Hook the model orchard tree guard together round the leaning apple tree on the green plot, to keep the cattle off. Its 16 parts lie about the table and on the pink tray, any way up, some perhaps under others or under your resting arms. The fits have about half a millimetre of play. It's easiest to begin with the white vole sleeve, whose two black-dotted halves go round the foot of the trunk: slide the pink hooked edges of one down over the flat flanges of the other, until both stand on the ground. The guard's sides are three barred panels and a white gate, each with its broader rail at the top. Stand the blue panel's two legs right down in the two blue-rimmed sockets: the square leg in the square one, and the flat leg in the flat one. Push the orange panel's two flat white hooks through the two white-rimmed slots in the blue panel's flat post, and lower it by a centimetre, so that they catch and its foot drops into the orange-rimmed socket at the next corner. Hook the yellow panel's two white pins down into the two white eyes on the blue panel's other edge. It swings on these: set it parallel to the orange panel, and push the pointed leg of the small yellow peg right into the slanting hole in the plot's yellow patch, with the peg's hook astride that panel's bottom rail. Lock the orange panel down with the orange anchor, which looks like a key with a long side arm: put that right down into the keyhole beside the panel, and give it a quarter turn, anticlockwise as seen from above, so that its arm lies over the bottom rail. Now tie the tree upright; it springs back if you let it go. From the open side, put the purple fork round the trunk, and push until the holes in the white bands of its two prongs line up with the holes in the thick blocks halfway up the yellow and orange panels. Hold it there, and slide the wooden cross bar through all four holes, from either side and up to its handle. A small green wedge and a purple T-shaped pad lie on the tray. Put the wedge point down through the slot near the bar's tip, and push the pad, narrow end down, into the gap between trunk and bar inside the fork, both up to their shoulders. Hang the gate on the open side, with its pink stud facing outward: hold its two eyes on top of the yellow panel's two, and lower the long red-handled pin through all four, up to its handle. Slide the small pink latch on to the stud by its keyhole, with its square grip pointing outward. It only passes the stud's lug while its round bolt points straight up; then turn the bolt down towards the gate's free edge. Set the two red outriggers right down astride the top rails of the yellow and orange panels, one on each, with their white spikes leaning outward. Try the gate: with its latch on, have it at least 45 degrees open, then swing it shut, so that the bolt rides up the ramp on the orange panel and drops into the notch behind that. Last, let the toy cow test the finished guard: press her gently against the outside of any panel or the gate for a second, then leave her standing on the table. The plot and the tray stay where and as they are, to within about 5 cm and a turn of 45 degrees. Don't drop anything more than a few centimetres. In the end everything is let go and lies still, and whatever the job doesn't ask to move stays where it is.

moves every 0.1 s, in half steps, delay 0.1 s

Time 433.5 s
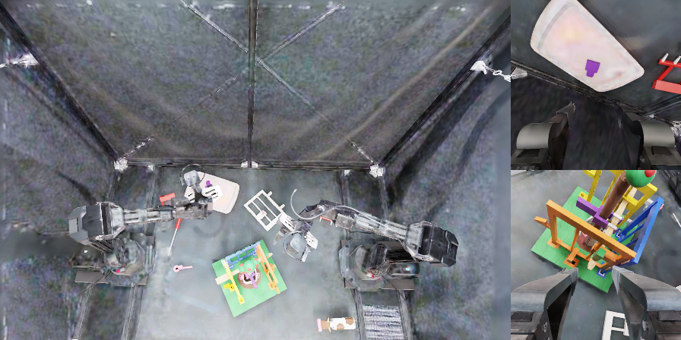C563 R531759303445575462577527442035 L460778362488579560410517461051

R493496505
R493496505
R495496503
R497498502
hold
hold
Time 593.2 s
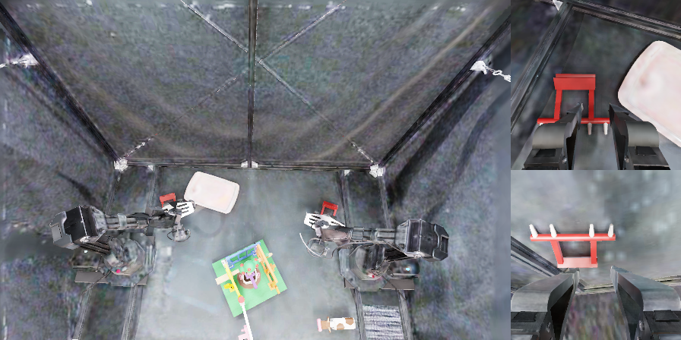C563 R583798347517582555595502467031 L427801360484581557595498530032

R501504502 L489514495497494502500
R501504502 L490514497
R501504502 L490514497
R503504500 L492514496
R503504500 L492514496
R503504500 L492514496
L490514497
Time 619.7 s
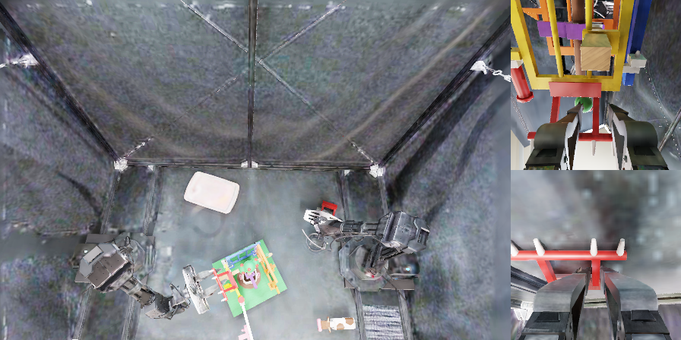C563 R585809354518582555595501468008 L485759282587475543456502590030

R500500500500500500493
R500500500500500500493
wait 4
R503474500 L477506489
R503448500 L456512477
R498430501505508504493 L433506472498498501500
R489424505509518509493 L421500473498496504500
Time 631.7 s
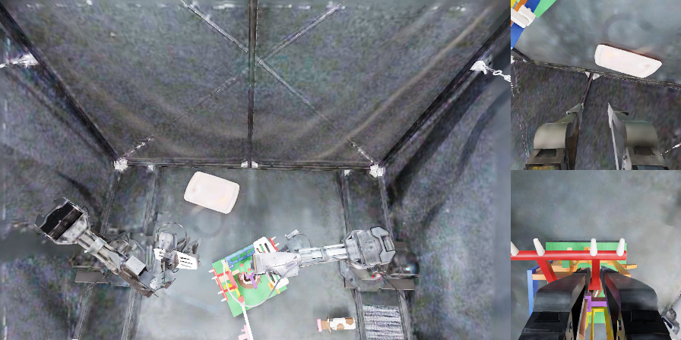C563 R528755289529595514456501590008 L459755311538555574408528526030

R504504502
R504502499
hold
R503498500
R504498502
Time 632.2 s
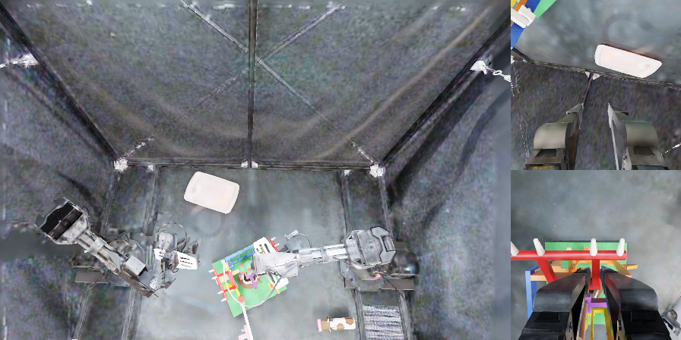C563 R528756289529595514456501590008 L459755311538555574408528526030

R504498502
R503496500
R503496500
hold
R503496500
R503496500
R503496500
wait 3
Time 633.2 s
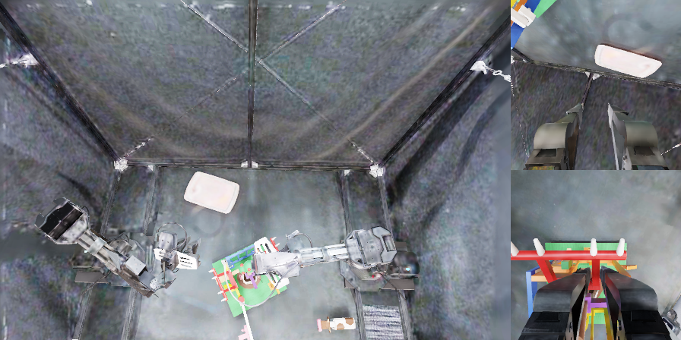C563 R528755289529595514456500590008 L459755311538555574408528526030

hold
R500506500
R500508500501502502493
R500510500
R500510500
R500512500
R498514501
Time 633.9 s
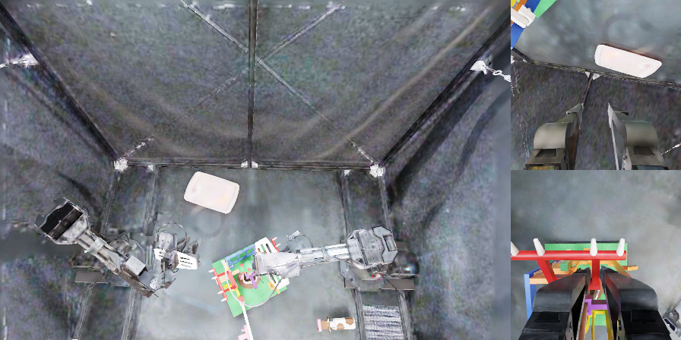C563 R528757289529595514457500590008 L459755311538555574408528526030

R498516501
R498514501
R498516501
R500514500
R500514503
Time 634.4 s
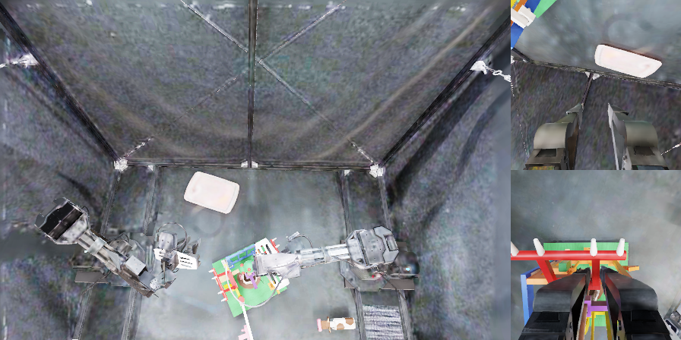C563 R528759289528595514457500590008 L459755311538555574408528526030

R500516503
R500512503
R500512503
R498512501
R498510501
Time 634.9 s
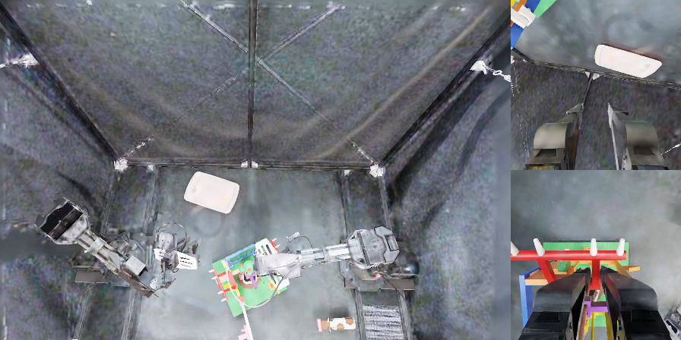C563 R528759289527595514457499590008 L459755311538555574408528526030

R498510501
R500512503
R500512503
R500500500500500500493
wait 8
R500502500500500500524
R500502500500500500524
R500502500500500500518
hold
hold
hold
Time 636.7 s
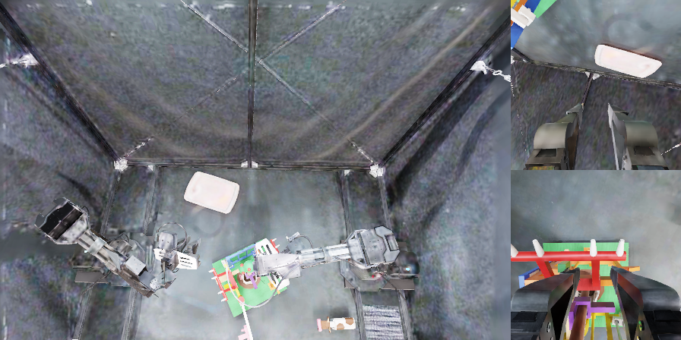C563 R528760289527595514457499590031 L459755311538555574408528526030

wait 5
R493476497
R485452493
R492434499500494500500
R502428506500488500500
R497448492498476501500
R489470471497466502500
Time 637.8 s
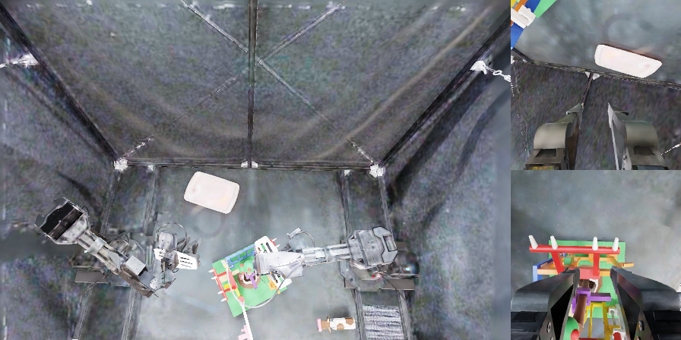C563 R528749288527595515452500588031 L459755311538555574408528526030

R479488451497458502500
R474498440497456502500
R472504434497456502500
R471506432497458502500
R471506432497456502500
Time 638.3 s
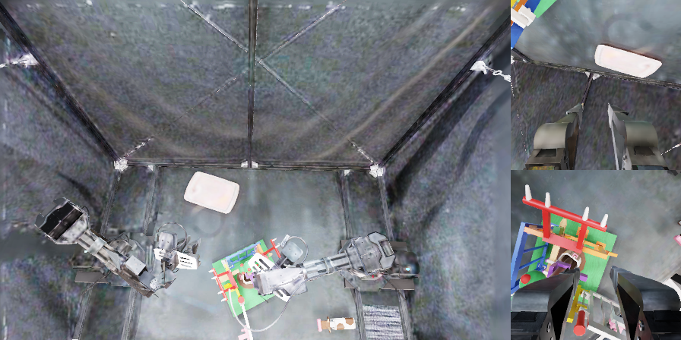C563 R525746277520596519427502568031 L459755311538555574408528526030

R471508432497456502500
R471508432497456502491
R469510433498458504491
R469512436498458504494
R469512436497456502500
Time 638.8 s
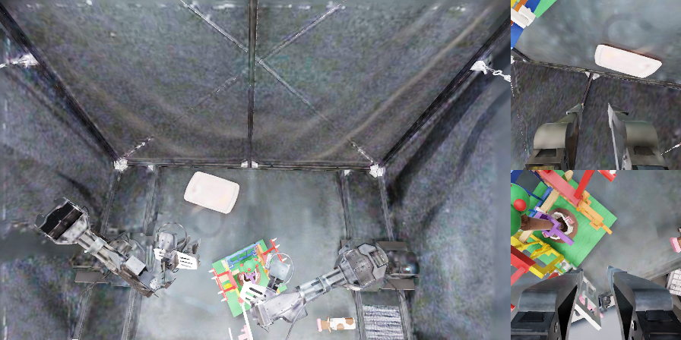C563 R519748260511597522407503536023 L459755311538555574408528526030

R466516438497456502500
R465518441498458504500
R465518444498458504500
R464520447498458504500
R465522451498460504500
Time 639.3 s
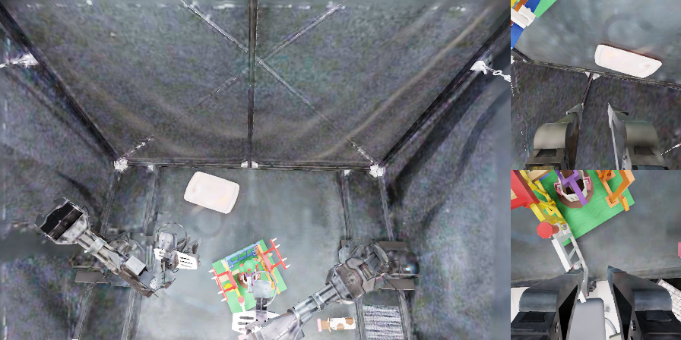C563 R514752248504597522400503505022 L459755311538555574408528526030

R470520458498464504500
R474516467498472504500
R479514474498480504500
R485514479501484504500
R487514485501486504500
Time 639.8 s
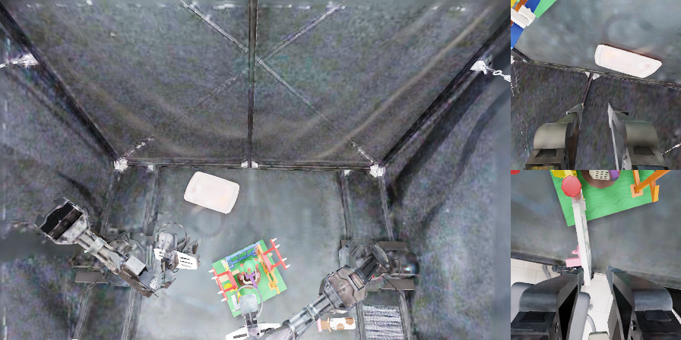C563 R509758240499598521402503481022 L459755311538555574408528526030

R488510487500488503500
R490512490501490502500
R490512490500492503500
R490508490500492503500
R493510490498492501500
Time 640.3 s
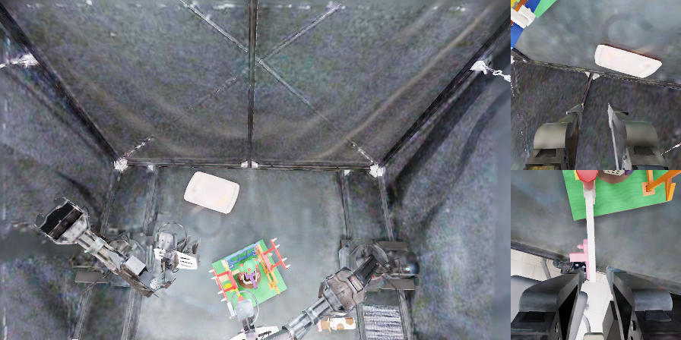C563 R508760238496598521403502474022 L459755311538555574408528526030

R494506495
R495502496
R496502501
hold
hold
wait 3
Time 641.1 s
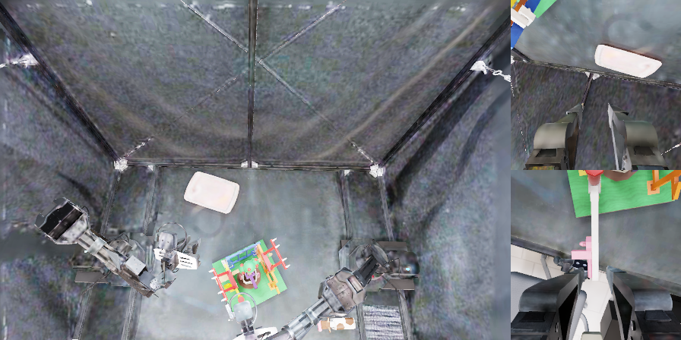C563 R507761237495598520404501472022 L459755311538555574408528526030

R495522503
R498544504
R511538509498492501500
R525516514495488503500
R533496518496476505500
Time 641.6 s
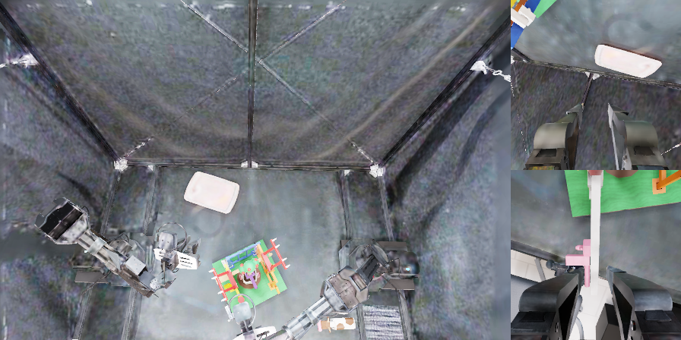C563 R508770237496598521405503468022 L459755311538555574408528526030

R534488520498466504500
R534486523498460504500
R532488521498458504500
R532488524498460504500
R530490525500460503500
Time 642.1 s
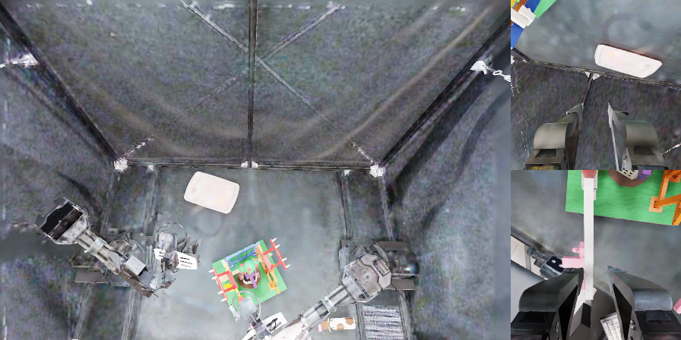C563 R516770242489598517420502440022 L459755311538555574408528526030

R527490527498460501500
R525490531498460501500
R521492536498462501500
R517492542498464501500
R513492542498462504500
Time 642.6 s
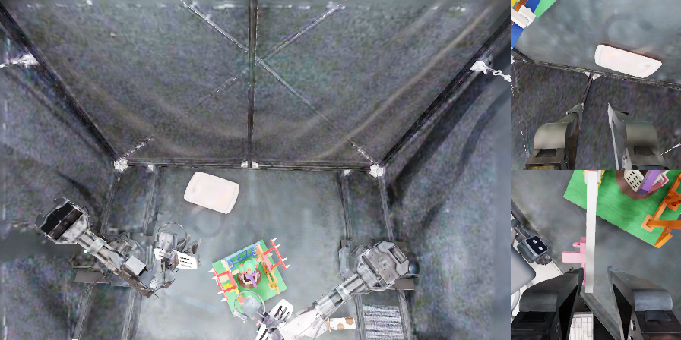C563 R522769248485598512445502416022 L459755311538555574408528526030

R513496542500462503500
R510496542498464501500
R507496541498464501500
R504498544498464501500
R504496544498464501500
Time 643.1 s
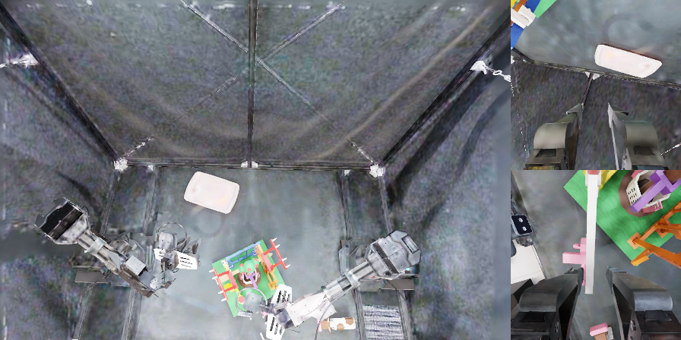C563 R525769256481598507476502403022 L459755311538555574408528526030

R501498543498464501500
R498498538497468502500
R497498530496478501500
R495498523497484500500
R495498521497486500500
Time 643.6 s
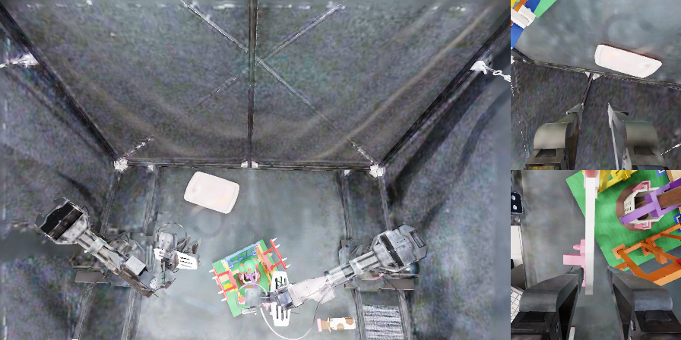C563 R525769264480598501501501400022 L459755311538555574408528526030

R497500520498484501500
R497498517498488501500
R496500518498490501500
R494500516497488500500
R493500517497490500500
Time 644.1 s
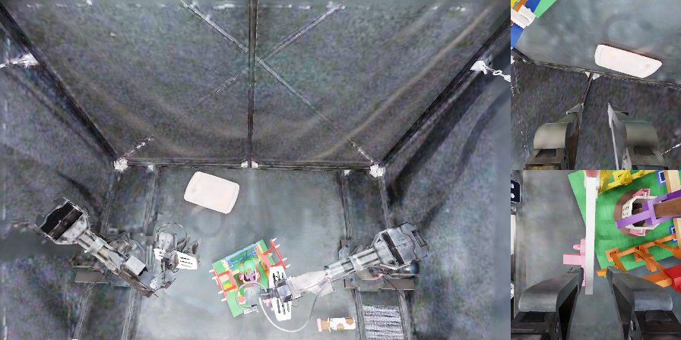C563 R525769267480598499514502401022 L459755311538555574408528526030

R495498513
R496498508
hold
hold
hold
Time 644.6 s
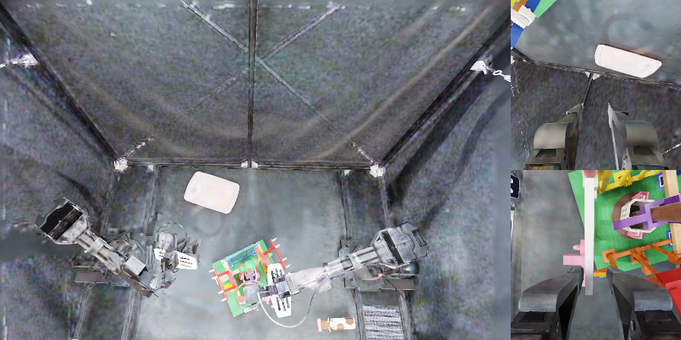C563 R525769268481598498517501401022 L459755311538555574408528526030

hold
hold
hold
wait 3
R495498503500494500500
R494498509500486500500
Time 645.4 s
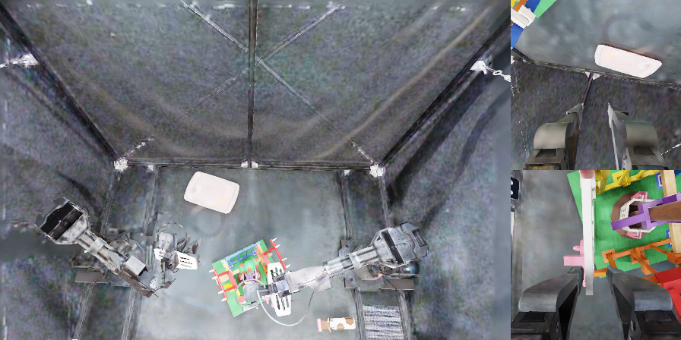C563 R525769269481598497517500402022 L459755311538555574408528526030

R494496509500488500500
R493496510500488500500
R491496511500486500500
R493496510500488500500
R491496511500488500500
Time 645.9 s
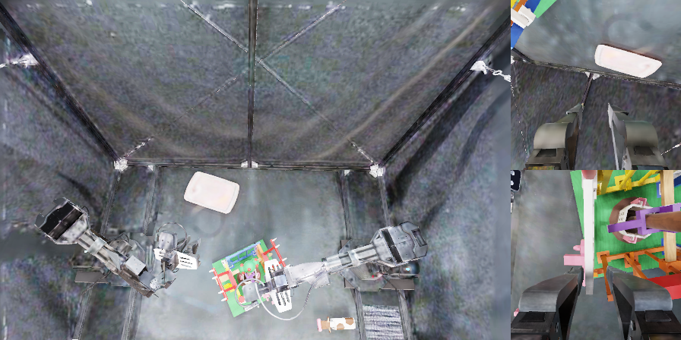C563 R524768271481598495527501404022 L459755311538555574408528526030

R490496510500484500500
R490498510500488500500
R491502511500490500500
R490504510499488498500
R491504509499492498500
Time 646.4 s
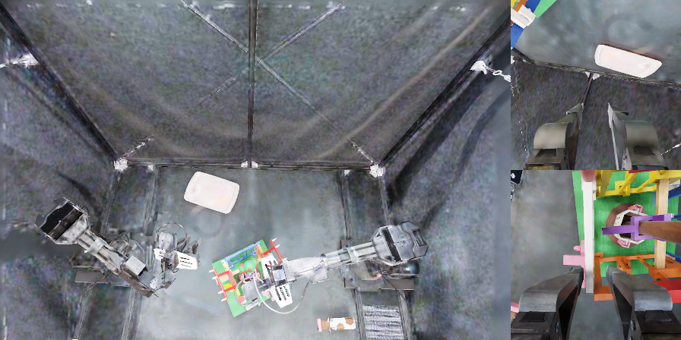C563 R522767274481598493537501407022 L459755311538555574408528526030

R491504509499492498500
R491504509500492497500
R492506506500494497500
R492506506500494497500
R494504502
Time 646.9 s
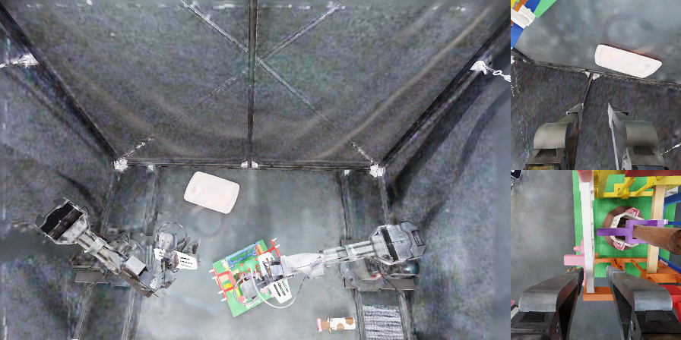C563 R521767276481598492544501410022 L459755311538555574408528526030

R494504502
R497504502
R497504502
R497504502
R497504502
R497504502
R495504503
R497504502
R497504502
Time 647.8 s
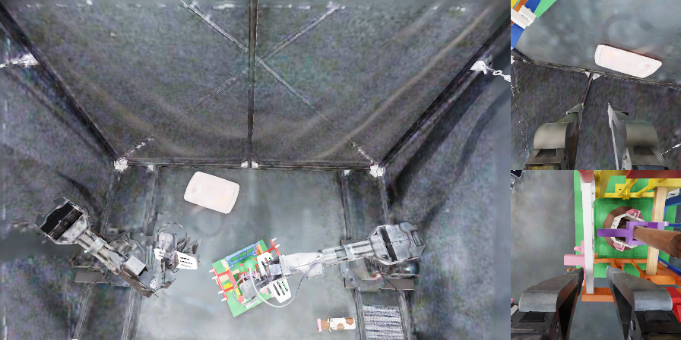C563 R521767276482598491545500411022 L459755311538555574408528526030

R497504500
R497504500
R497504502
R497504500
R504482499
R509458496
R519428489500502500500
R529404479501504502500
R543430457503506500500
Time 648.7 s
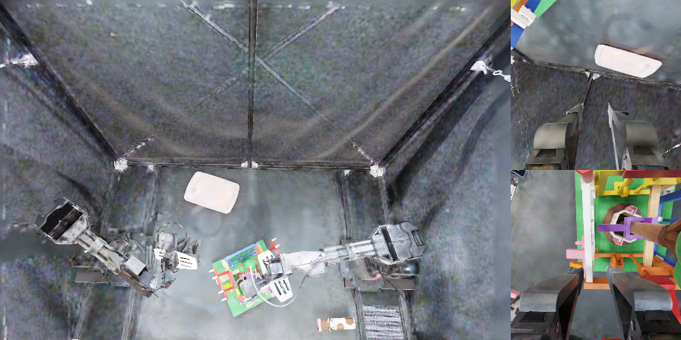C563 R523758276483598492542500409022 L459755311538555574408528526030

R554466434506506498500
R560492425507506495500
R565506429509508496500
R568516437509510496500
R567522439510510497500
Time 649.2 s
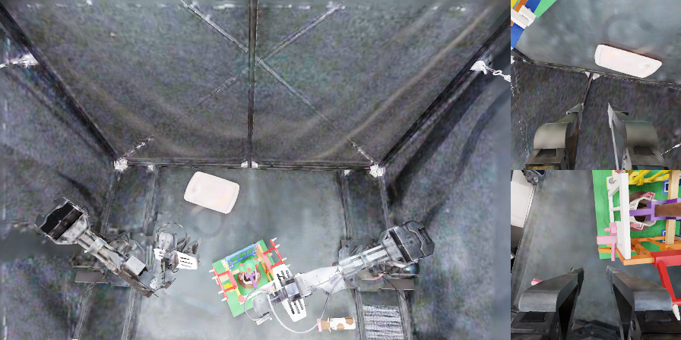C563 R534755263485599499533504406022 L459755311538555574408528526030

R572526446512508499500
R574528449513508501500
R573526450511508502500
R573530455511508505538
R575532461512508506538
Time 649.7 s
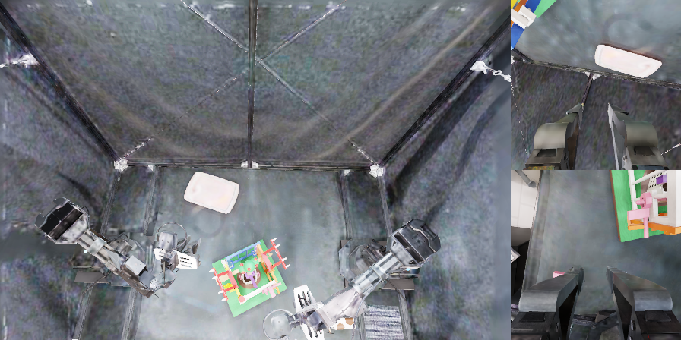C563 R548760252485599508523511403035 L459755311538555574408528526030

R578532461511508509525
R580534467511508512506
R581536472509506513500
R575532478508506514500
R577534484507504517500
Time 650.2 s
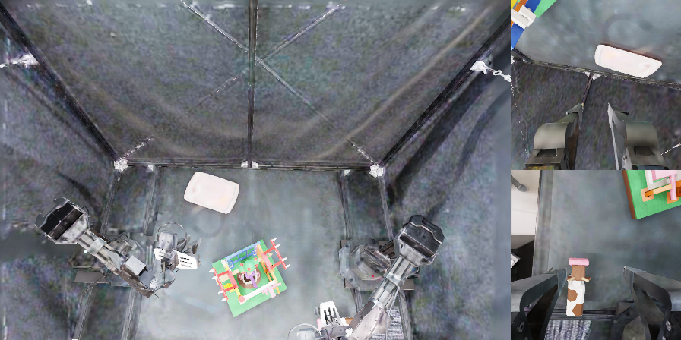C563 R564766244478596515513519403060 L459755311538555574408528526030

R577536487507504520500
R567532491506502518500
R566536497501502522500
R572540500499502526500
R557530501499500523500
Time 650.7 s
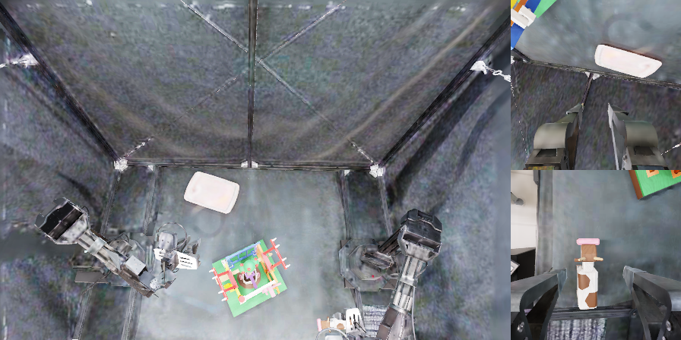C563 R577772242466592518504520402060 L459755311538555574408528526030

R555534505496496522500
R556540509491498529500
R545532507495496521500
R539532509492492520500
R531536512488496521500
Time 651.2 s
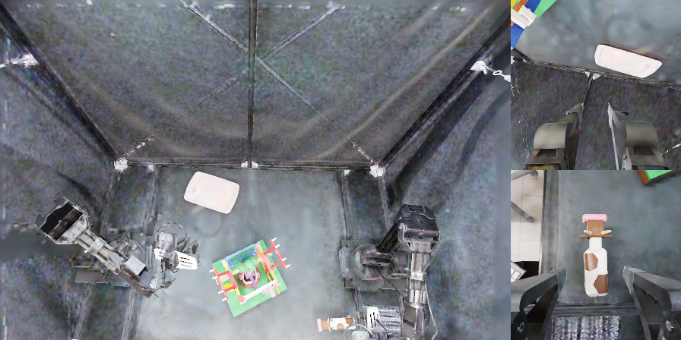C563 R589779242450586512499513401060 L459755311538555574408528526030

R533534511490494520500
R520534510493492515500
R505534511495492511500
R500532510497494510500
R500528510499494508500
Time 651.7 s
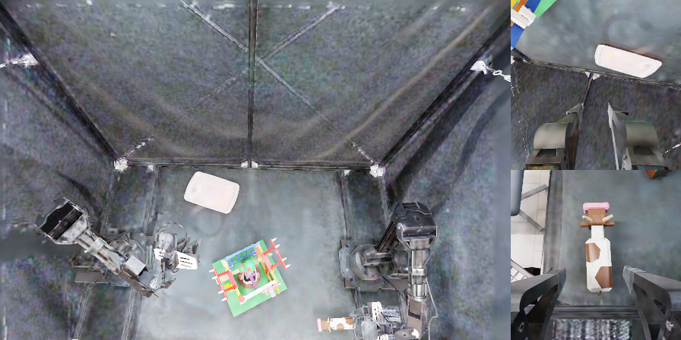C563 R593785242442582502499502400060 L459755311538555574408528526030

R500526510500494507500
R500526510500494507500
R498526511502496506500
R500526510502494506500
R500520510502494506500
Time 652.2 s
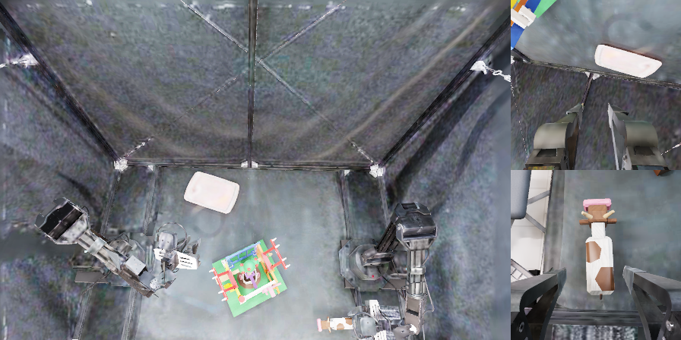C563 R593789242440580499500498400060 L459755311538555574408528526030

R500514510505496507500
R501510509506496505500
R501508509505496504500
R500510510507496503500
R500508510505496504500
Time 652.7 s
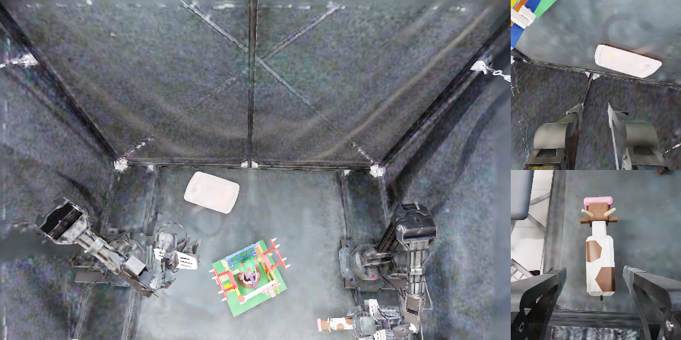C563 R593790242440580497501497400060 L459755311538555574408528526030

R500508510505498504500
R500508510507498503500
R500508510505498504500
R500508510505498504500
R500508510506496505500
R500508510508496504500
R500508510507498503500
R500508510505498504500
R500508510505498504500
R500508510505496504500
R500508510505496504500
R500508510505496504500
R500506510505496504500
R500506510505496504500
R500508510507498503500
R500508510508498504500
R500506510505496504500
R499506508505496504500
R499506508505496504500
R499506508505496504500
R499508508505498504500
R499508508505498504500
R499508508505496504500
R499506508505496504500
R500508510507498503500
R498508511508498504500
R500506510505498504500
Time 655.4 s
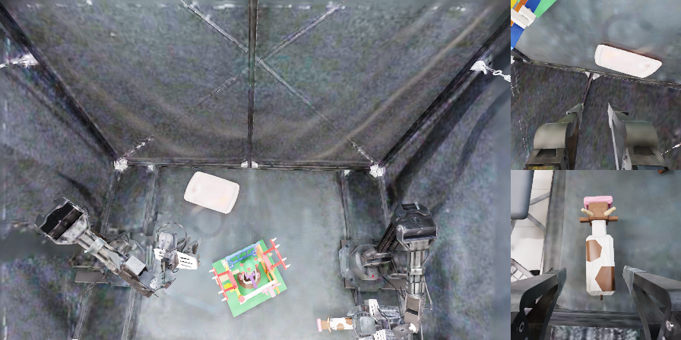C563 R593790242440580497501497400060 L459755311538555574408528526030

R499506508505498504500
R499506508505496504500
R499506508505496504500
R499506508505496504500
R499506508505498504500
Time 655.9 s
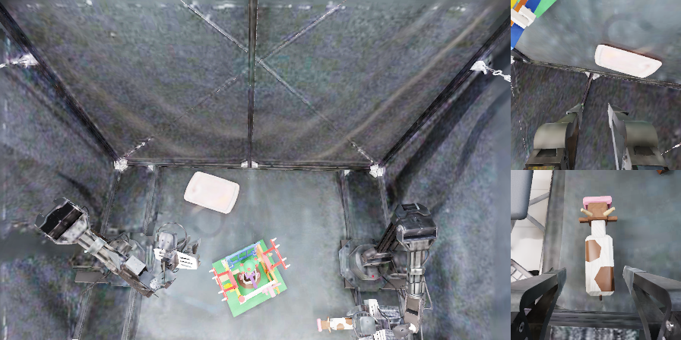C563 R593790242440580497501498400060 L459755311538555574408528526030

R500506510505498504500
R499506508505496504500
R499506508505496504500
R499506508505496504500
R500506510505498504500
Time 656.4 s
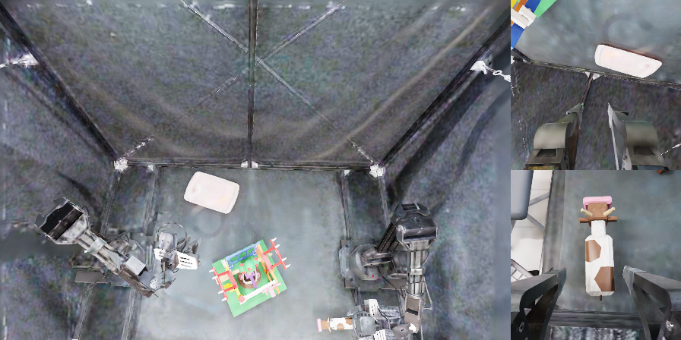C563 R593790242440580497501498400060 L459755311538555574408528526030

R499506508505498504500
R500506507505496504500
R500508507505498504500
R500506507
R500506507
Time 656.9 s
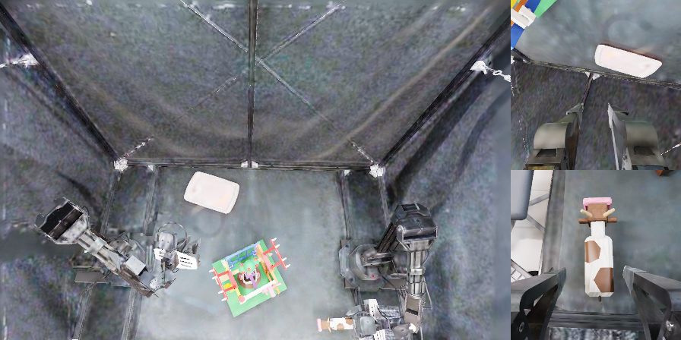C563 R593790243439579498502498400060 L459755311538555574408528526030

R502506506
R502506506
R502506506
R502506506
R502506506
R501504504
R500502503
hold
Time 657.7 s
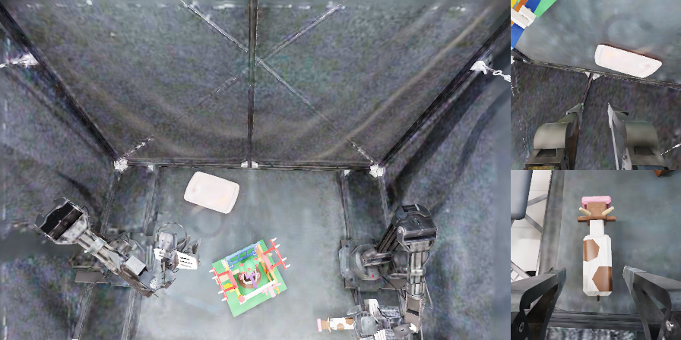C563 R593791243438579498502500400060 L459755311538555574408528526030

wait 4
R496504501
R491510501
R491510501
R490510503
R487512502
R490510503
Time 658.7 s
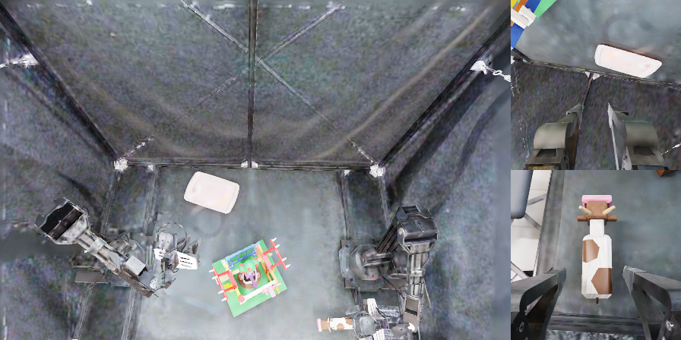C563 R592792243438578498504500400060 L459755311538555574408528526030

R488510501
R487510502
R488510504
R487510502
R487512502
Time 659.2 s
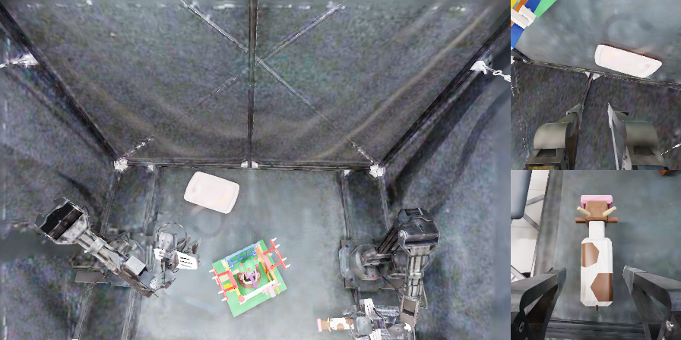C563 R590795243438578498504500400060 L459755311538555574408528526030

R490510503
R490508503
R488510501
R487510502499500498500
R488510504
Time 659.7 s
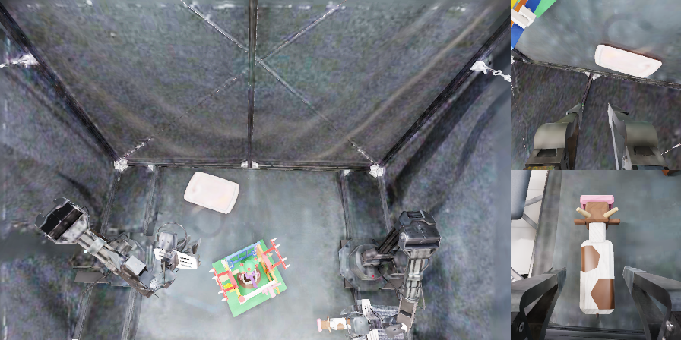C563 R589797243438578497504500400060 L459755311538555574408528526030

R490506503
R494502502
R497500502
R497500502
R497500502
R497500502
R497500502
R497500502
hold
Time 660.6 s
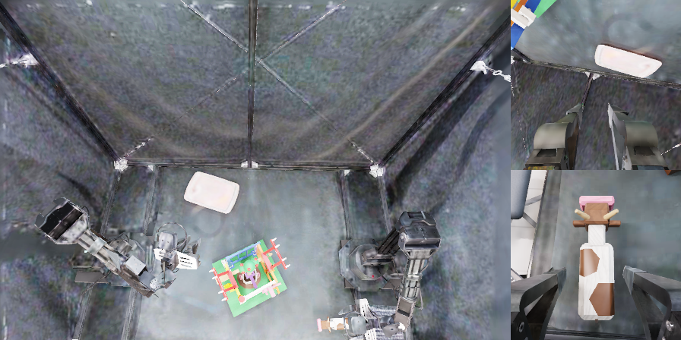C563 R588798243438579497504500400060 L459755311538555574408528526030

hold
R498500501502500499460
R500500500500500500460
R500500500500502500460
R499500498500500500465
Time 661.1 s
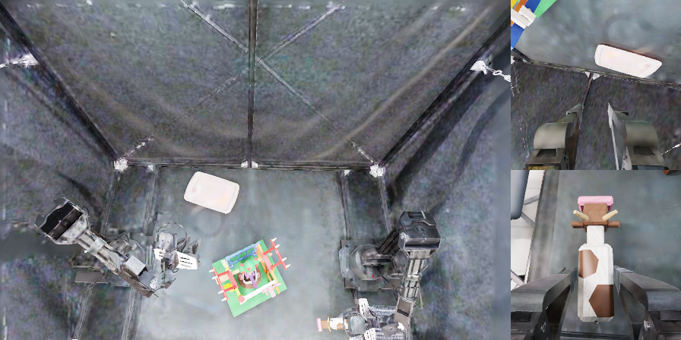C563 R588798244439579498504500400036 L459755311538555574408528526030

R499500498500500500465
R500500497500500500465
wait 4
R500476497
R500450497
R486424505500502497490
R473414517504506495490
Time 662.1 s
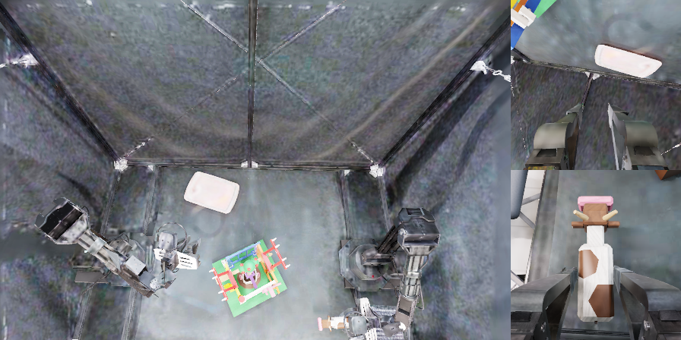C563 R587792245439579499505503400036 L459755311538555574408528526030

R467438523504508492490
R474462521501506492490
R479478515500504493490
R483484510
R485486506498502497490
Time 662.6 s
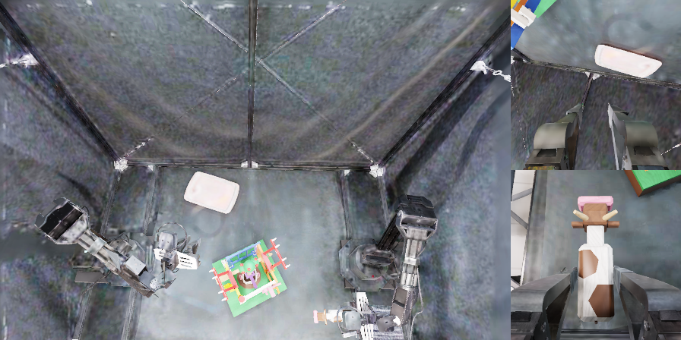C563 R582784251444583505501507400036 L459755311538555574408528526030

R488486504
R488486504499500498490
R487486502499500496490
R487486502
R492488499
